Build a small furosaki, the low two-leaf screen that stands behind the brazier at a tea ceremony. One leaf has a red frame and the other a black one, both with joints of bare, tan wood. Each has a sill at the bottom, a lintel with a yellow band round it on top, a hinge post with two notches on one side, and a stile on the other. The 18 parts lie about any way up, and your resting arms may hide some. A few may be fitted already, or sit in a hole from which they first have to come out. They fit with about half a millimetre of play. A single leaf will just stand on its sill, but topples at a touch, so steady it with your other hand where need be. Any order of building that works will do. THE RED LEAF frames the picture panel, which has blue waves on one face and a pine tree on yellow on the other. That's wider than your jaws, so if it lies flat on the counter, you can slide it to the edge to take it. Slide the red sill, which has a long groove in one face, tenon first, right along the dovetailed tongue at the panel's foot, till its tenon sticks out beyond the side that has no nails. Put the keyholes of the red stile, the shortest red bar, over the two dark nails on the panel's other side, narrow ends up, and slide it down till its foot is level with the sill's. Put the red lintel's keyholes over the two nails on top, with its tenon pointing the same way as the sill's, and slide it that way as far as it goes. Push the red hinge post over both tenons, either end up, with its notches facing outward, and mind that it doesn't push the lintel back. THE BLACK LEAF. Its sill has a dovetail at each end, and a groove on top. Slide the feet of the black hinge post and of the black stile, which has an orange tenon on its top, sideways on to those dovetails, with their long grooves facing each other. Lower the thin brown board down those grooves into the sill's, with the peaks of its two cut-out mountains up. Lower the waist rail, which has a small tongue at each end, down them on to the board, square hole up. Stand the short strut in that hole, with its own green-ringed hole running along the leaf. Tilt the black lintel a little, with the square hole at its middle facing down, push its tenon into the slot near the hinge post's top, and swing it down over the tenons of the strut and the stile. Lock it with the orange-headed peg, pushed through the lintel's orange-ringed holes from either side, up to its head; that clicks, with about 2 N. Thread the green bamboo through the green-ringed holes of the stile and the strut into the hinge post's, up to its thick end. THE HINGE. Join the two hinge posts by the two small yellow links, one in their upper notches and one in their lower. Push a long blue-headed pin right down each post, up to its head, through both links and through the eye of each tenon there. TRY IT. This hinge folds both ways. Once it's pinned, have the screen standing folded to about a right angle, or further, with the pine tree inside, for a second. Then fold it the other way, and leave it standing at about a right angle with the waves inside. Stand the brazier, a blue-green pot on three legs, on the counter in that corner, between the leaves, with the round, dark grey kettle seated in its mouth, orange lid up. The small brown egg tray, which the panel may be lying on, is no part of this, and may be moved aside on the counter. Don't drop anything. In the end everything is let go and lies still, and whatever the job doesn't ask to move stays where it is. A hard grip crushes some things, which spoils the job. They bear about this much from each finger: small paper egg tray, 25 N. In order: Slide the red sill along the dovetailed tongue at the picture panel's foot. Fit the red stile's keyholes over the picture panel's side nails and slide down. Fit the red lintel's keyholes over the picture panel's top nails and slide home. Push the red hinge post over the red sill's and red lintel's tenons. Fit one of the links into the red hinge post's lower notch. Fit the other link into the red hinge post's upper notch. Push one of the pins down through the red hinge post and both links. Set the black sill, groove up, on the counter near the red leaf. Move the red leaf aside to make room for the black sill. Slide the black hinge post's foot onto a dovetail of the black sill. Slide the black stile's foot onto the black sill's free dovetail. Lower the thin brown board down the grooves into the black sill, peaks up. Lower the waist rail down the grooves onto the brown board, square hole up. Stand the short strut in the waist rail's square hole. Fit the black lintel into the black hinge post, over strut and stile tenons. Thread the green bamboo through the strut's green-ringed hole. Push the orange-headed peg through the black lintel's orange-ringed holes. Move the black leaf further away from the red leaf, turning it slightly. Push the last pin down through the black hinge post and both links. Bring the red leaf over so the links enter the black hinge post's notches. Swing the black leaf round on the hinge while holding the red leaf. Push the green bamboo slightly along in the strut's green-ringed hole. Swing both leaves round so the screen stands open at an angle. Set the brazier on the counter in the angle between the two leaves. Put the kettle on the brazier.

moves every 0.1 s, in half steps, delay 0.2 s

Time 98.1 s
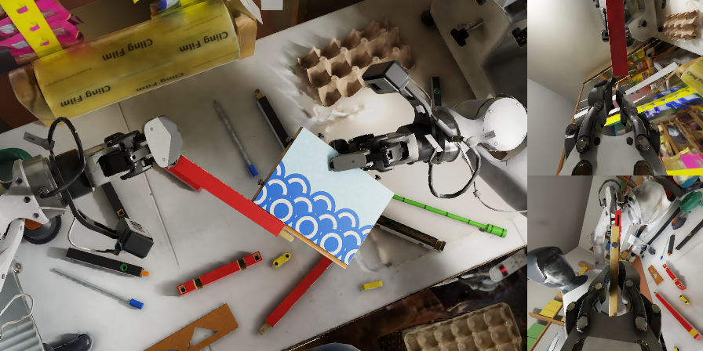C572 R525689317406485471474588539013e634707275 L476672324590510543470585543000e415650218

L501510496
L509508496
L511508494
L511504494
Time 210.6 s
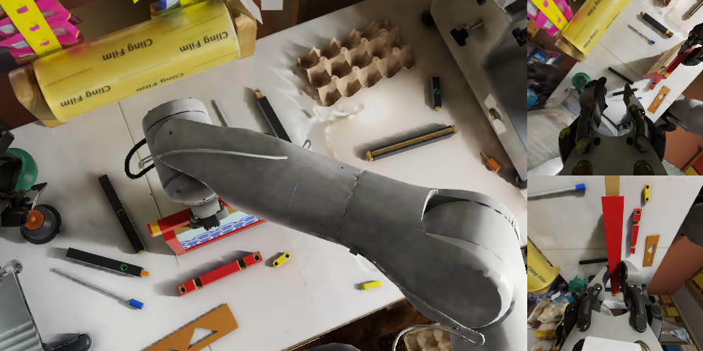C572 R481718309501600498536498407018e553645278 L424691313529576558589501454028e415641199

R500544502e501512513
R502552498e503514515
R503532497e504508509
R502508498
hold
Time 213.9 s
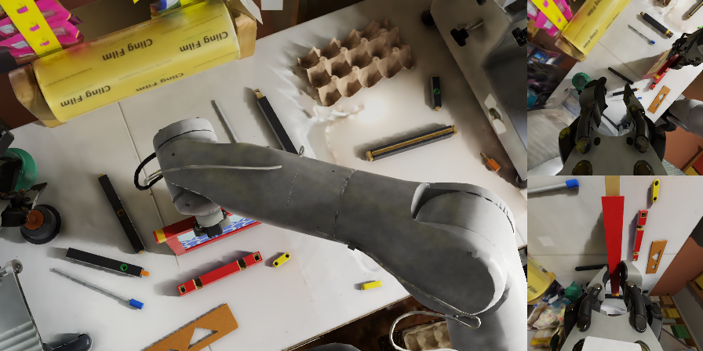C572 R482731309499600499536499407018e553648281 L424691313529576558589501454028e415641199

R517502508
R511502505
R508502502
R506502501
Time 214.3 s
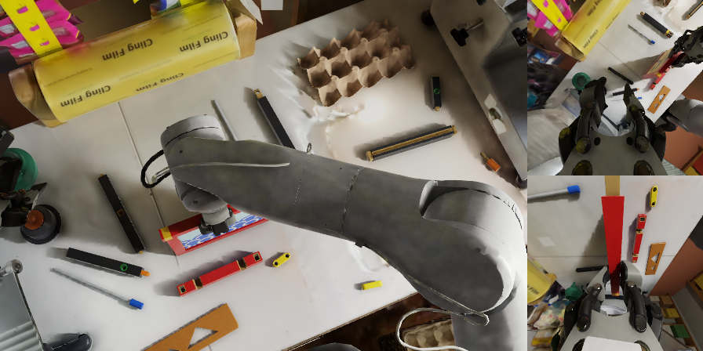C572 R484731310499600498536499407018e555648281 L424691313529576558589501454028e415641199

R505502503
R505502503
R505502503
R505502503
R505502503
R505502503
R504502501
R504502501
R504502501
R504502501
R507500504500498500490
R509500504
R508500502
hold
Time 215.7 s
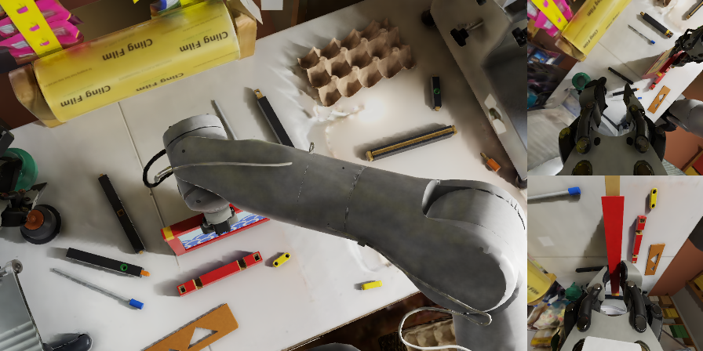C572 R484731310499600498537499407018e556647281 L424691313529576558589501454028e415641199

hold
hold
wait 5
R500500502500500500514
R500500502500500500510
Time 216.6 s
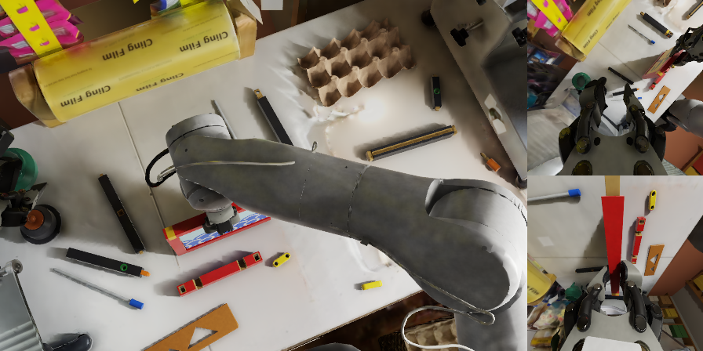C572 R485731310499600498537499407018e556647282 L424691313529576558589501454028e415641199

R500500500500500500507
R495498497
R494498499
R494496499
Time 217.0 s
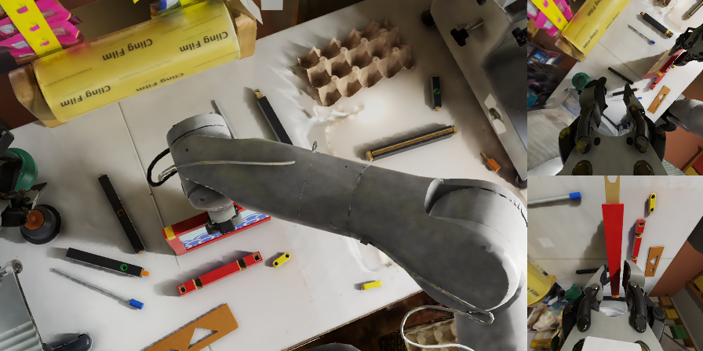C572 R486731311500600498537499407028e556647282 L424691313529576558589501454028e415641199

R496498499
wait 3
R500480500
R500460500
R498446502502500502512
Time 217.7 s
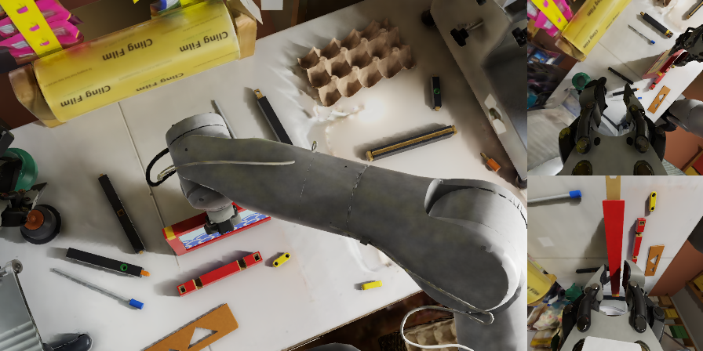C572 R485731310499600498537498407028e556647281 L424691313529576558589501454028e415641199

R498446502502500502512
R499466504502500500507
R501486504
hold
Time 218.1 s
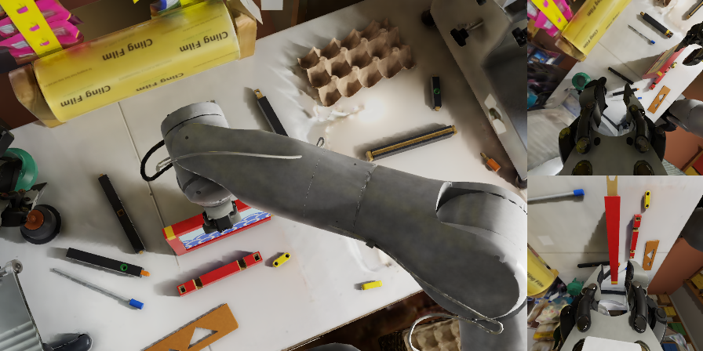C572 R485722310499600498538499407038e557645280 L424691313529576558589501454028e415641199

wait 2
R505500497e506496499
R514502483498502502500e522486495
R526502465497504505500e541474489
R540504449496504507500e557466482
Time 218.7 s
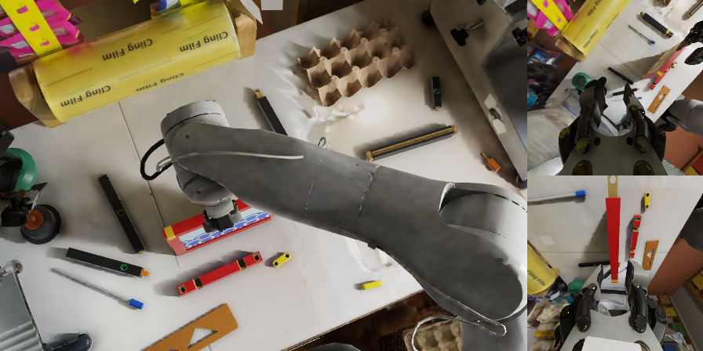C572 R486721309499600498537499407039e559644279 L424691313529576558589501454028e415641199

R550506441496502507500e566464478
R553508436496502507500e569468476
R549508437496502507500e565472475
R540508447499500506500e552480479
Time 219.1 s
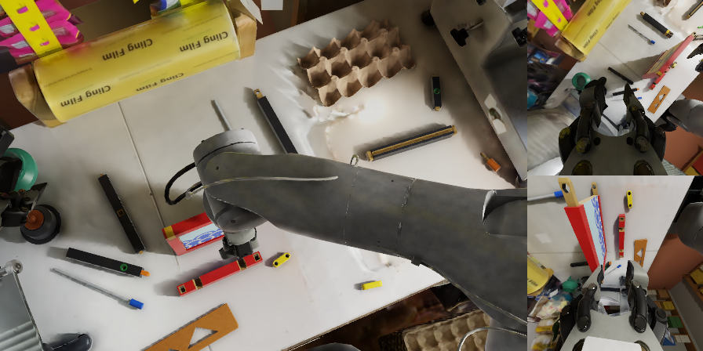C572 R493723298493600495536498407039e568638276 L424691313529576558589501454028e415641199

R527504469e534488485
R513500488e516494493
hold
hold
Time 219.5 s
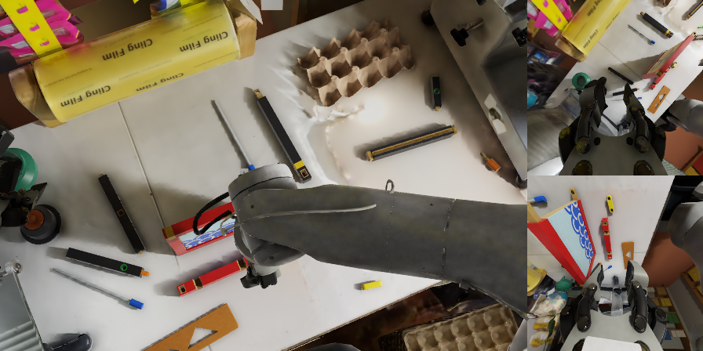C572 R499724289490599494536498407039e577635272 L424691313529576558589501454028e415641199

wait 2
R493516505499500504500e496506507
R475552513496502507500e477518522
R457598517494502509500e451534538
R450630514494498511500e432548547
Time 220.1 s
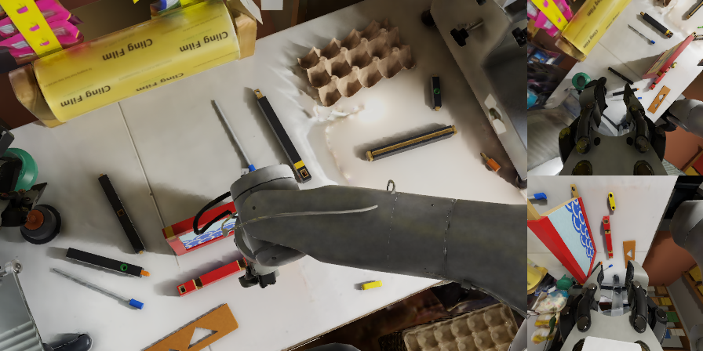C572 R498726290487599494535499407039e576636273 L424691313529576558589501454028e415641199

R452638502494494511500e430554546
R465622492494492509500e440552538
R480582487495494505500e460538524
R495538493e481518510
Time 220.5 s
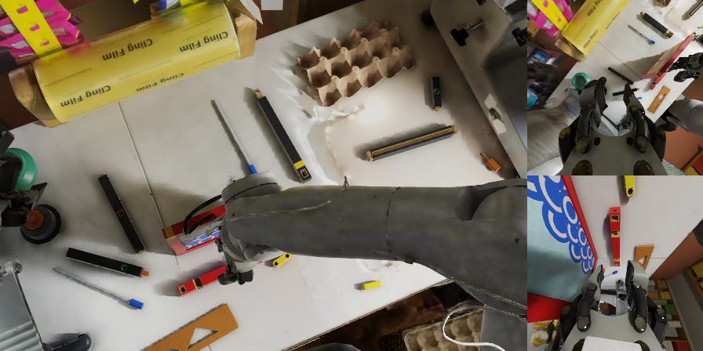C572 R487749293477597491538500407039e566643281 L424691313529576558589501454028e415641199

R498510500
hold
hold
hold
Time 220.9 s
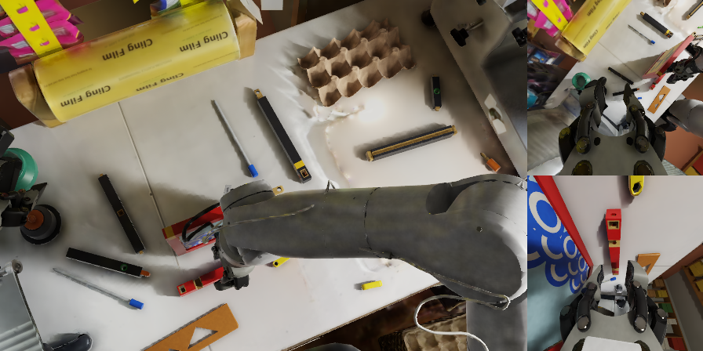C572 R486756292476597489539499408039e561647284 L424691313529576558589501454028e415641199

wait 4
R497516497
R493528496
R495532495
R495526497
R496516499
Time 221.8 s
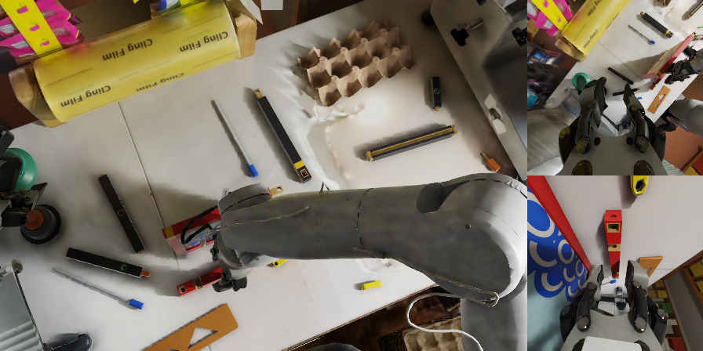C572 R485760291476597489539499408039e560649284 L424691313529576558589501454028e415641199

R496512499
R496512499
R498514498e483498492
R498514500e482498490
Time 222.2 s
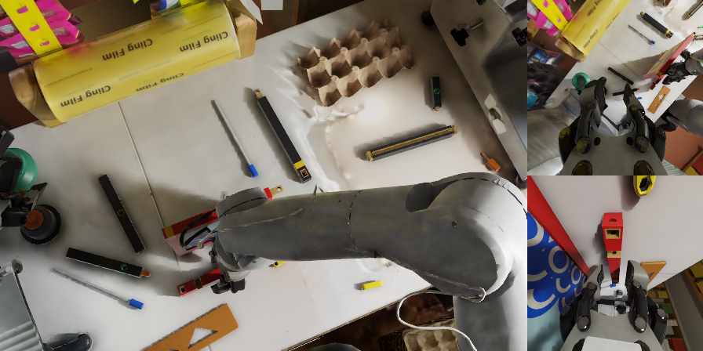C572 R484763291476597489539499408039e558651285 L424691313529576558589501454028e415641199

R498512502
R496510499
R498506498500498502467
R500502500500498502467
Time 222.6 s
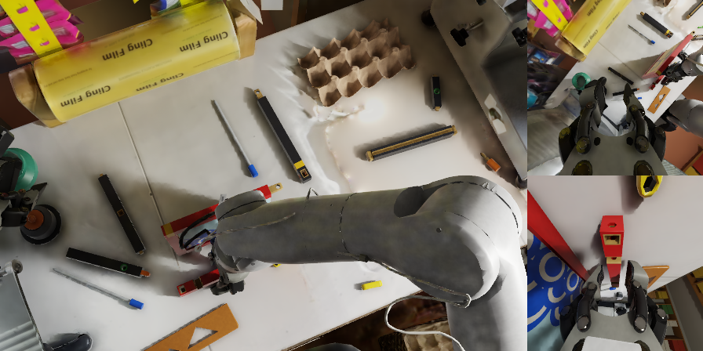C572 R483766291477597489539499408039e555651284 L424691313529576558589501454028e415641199

R502500500498500500479
R500500500498500500488
R500500500500502500488
R500500500500502500488
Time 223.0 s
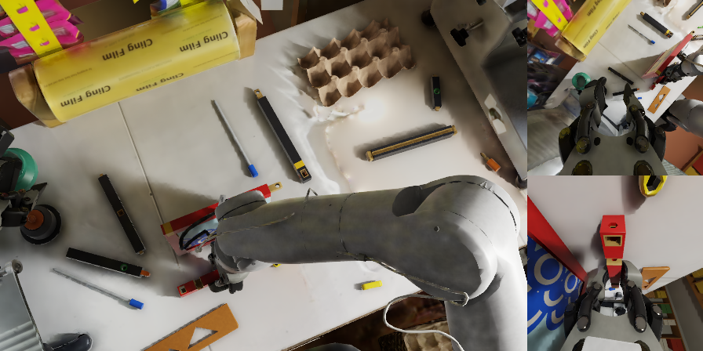C572 R483766290476596488540499408019e555652285 L424691313529576558589501454028e415641199

hold
hold
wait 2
R500468500
R500436500
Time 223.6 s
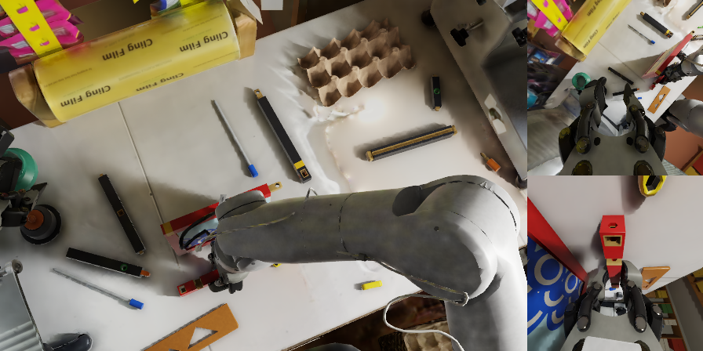C572 R483766291476596488540499408019e555651284 L424691313529576558589501454028e415641199

R493402505499508504490
R495388505499514506490
R495380505499516506490
R495376503499518504490
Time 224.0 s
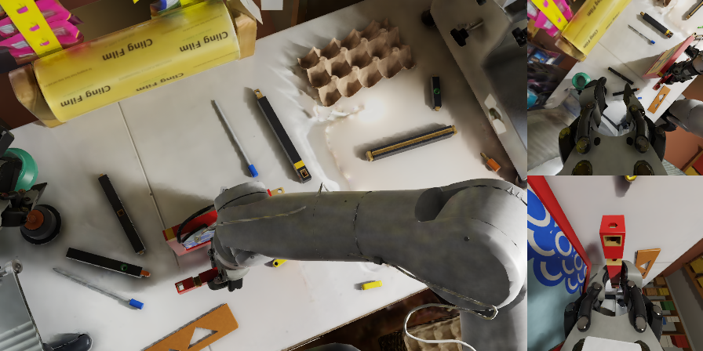C572 R484753290476596487536496407019e560645281 L424691313529576558589501454028e415641199

R493376505499518506490
R492376507499516506490
R494376507499518506490
R495376505499520506490
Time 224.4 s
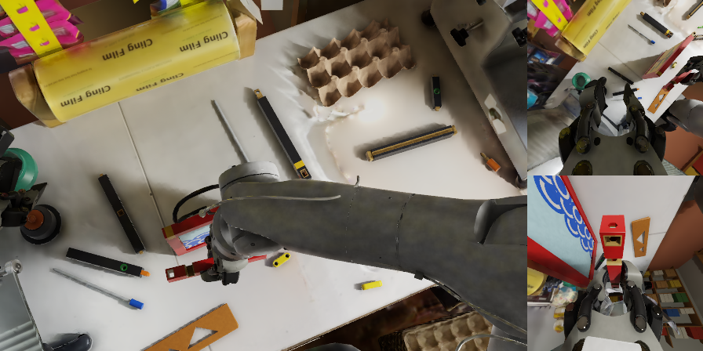C572 R484730290473595487523494403019e568636273 L424691313529576558589501454028e415641199

R500396510497526505490
R505414515493534505490
R511452517491536502490
R514480519491536502490
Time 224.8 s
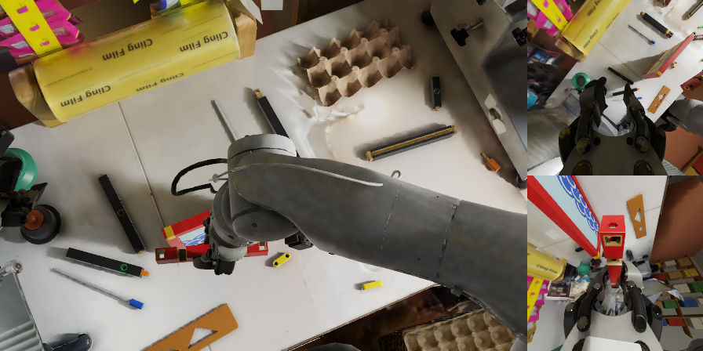C572 R484709291469594488506490401019e574631267 L424691313529576558589501454028e415641199

R518496518487536501490
R520498519487536501490
R520498521488536499490
R518498518488536499490
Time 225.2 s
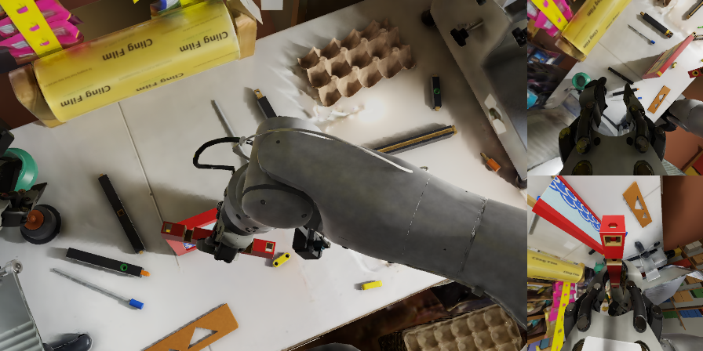C572 R487704294465593489480481404019e578630266 L424691313529576558589501454028e415641199

R518498518486534499490
R518498518486534499490
R518496520484534499490
R518496520482534498490
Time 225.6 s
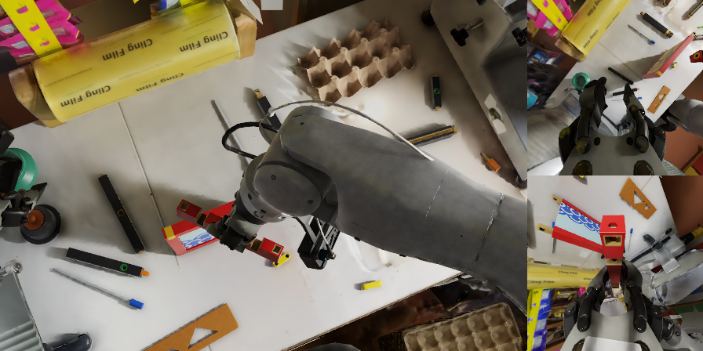C572 R491704298463592489456472415019e581630266 L424691313529576558589501454028e415641199

R518498520482534498490
R518500520480532498490
R518498520480532498490
R518498520480532496490
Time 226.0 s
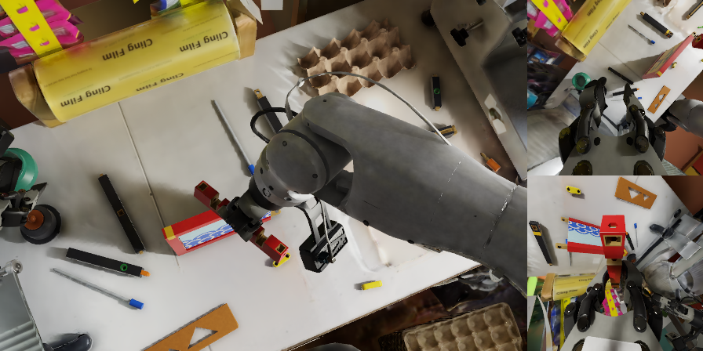C572 R494704301462591486437463432019e583631267 L424691313529576558589501454028e415641199

R517500518482530496490
R513500517484524499490
R512500513486520499490
R506500510494512499490
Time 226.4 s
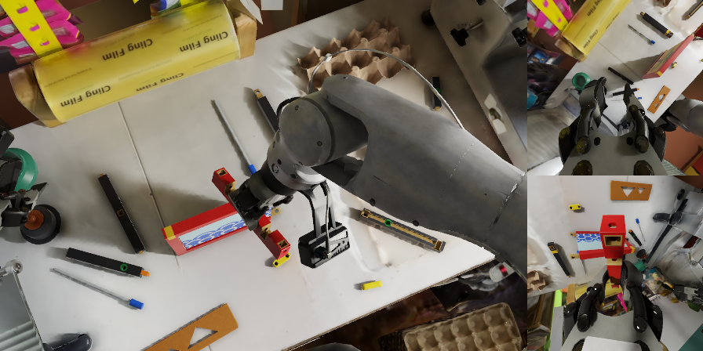C572 R497704304461590482424457451019e583632268 L424691313529576558589501454028e415641199

R507498508494510499490
R508498510490514500490
R510500512488518499490
R508500510488516499490
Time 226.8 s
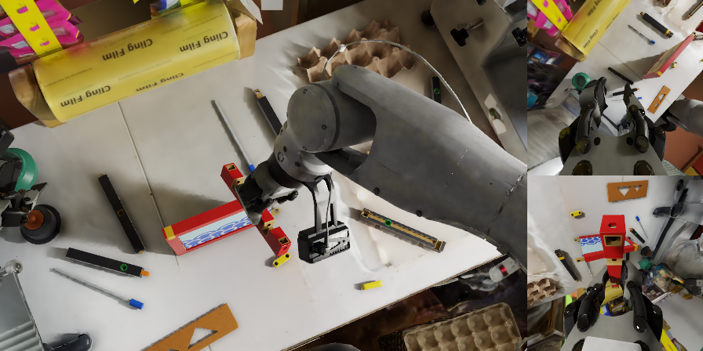C572 R499704306459589479419454464019e584633269 L424691313529576558589501454028e415641199

R505500505494508499490
R501500504
hold
hold
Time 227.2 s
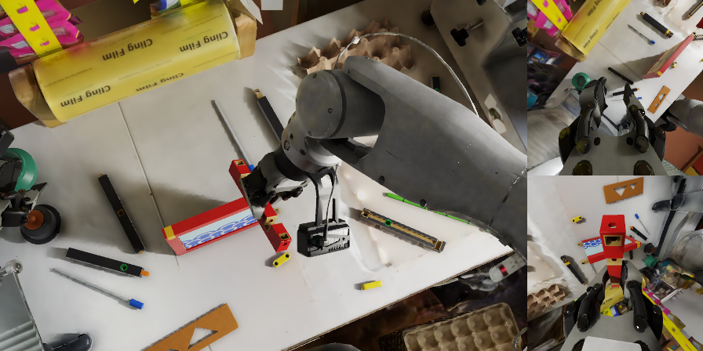C572 R500704308458588477416453474019e585634271 L424691313529576558589501454028e415641199

hold
R507500508490512500490
R513498513478522499490
R518500518473528500490
R518500520473528500490
R518500518474528498490
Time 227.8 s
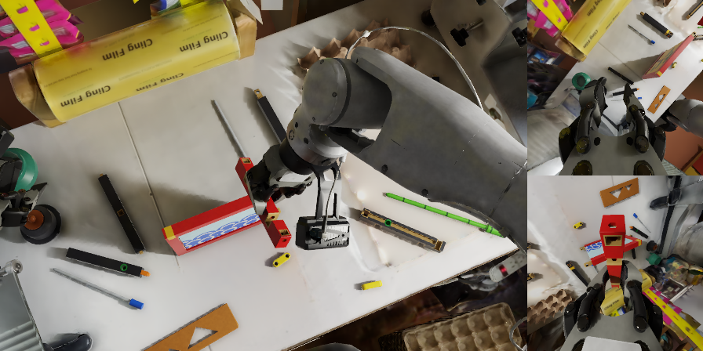C572 R502704309456585473413451488019e585635272 L424691313529576558589501454028e415641199

R518500520474528498490
R518500518473526500490
R518502520473526500490
R518502520471526502490
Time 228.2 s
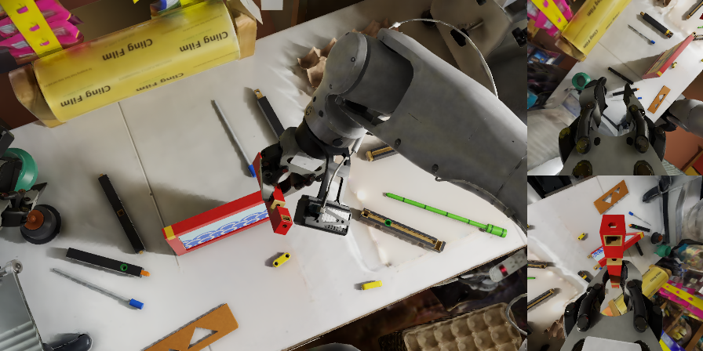C572 R506704312450580466413452515019e587637275 L424691313529576558589501454028e415641199

R517500518471526502490
R518500518471526504490
R518500518470526506490
R520502521470524506490
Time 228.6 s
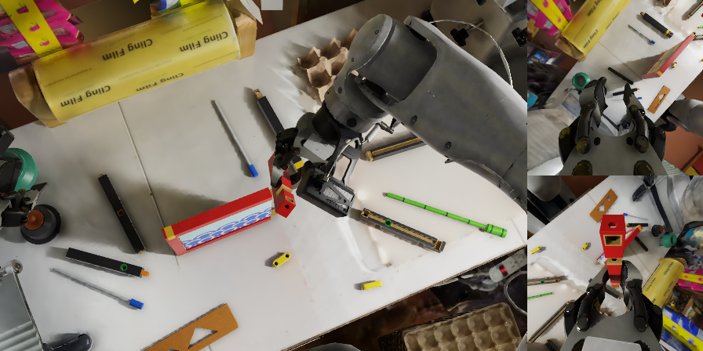C572 R509704316443571460419457540019e590641279 L424691313529576558589501454028e415641199

R518500518470524506490
R517500518470524506490e507508508
R518502520470524506490e505506505
R518512518472524504490
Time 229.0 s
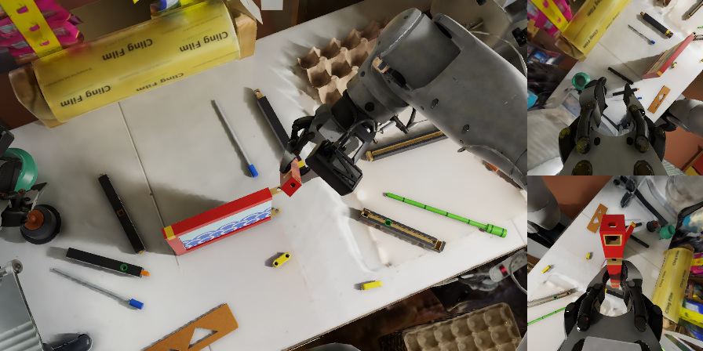C572 R512703319432559456430466562019e593644282 L424691313529576558589501454028e415641199

R517516516472524504490
R516540512472522504490
R512560509474518507490
R508574502478514505490
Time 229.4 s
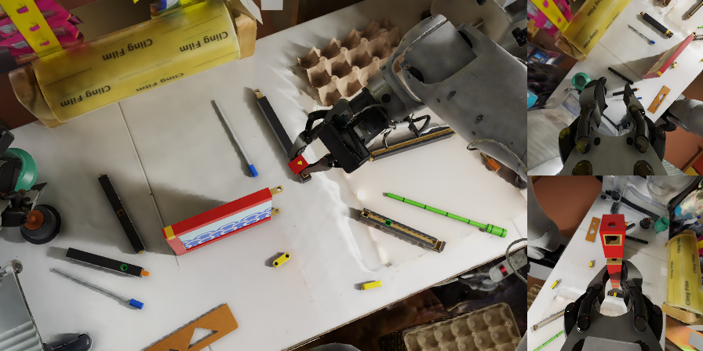C572 R515704322424549457441476577019e595646283 L424691313529576558589501454028e415641199

R504576501485512503490
R502576498487510503490
R502574498487508503490
R503576497485508503490e492538527
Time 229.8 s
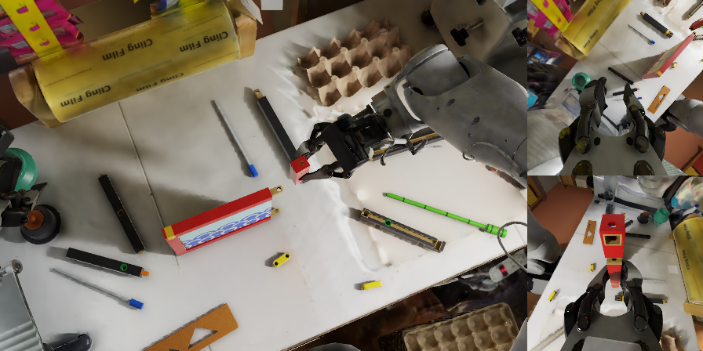C572 R516719323417538460452486587019e596653288 L424691313529576558589501454028e415641199

R502574498487510503490
R502570498487510503490
R500560498489506504490
R500548498491504502490
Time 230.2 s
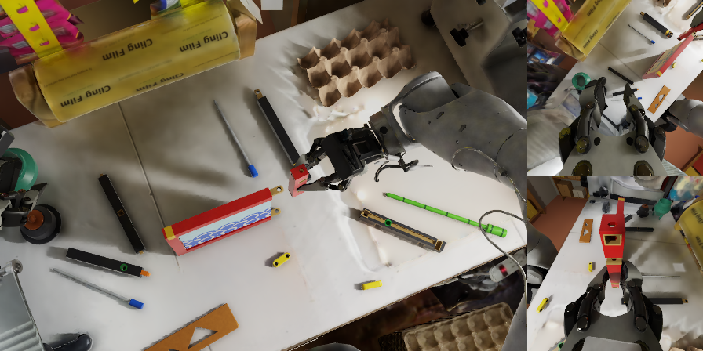C572 R516731323414533462457491590019e595660292 L424691313529576558589501454028e415641199

R500524500
R500518500498504502490
R498520502497504503490
R500524498
